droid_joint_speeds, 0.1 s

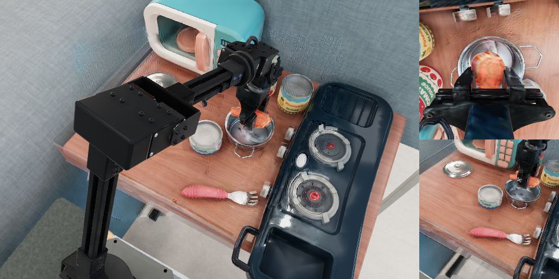R joints -6 26 -3 1 65 -95, 388 -40 63, 1 0 -100, -100 2 -1, 33. Camera 22 -170 610, 44 27 -86, 53 -85 0

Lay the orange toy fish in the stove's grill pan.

[-0.11, -0.30, 0.27, -0.02, -0.02, -0.16, 1.00]
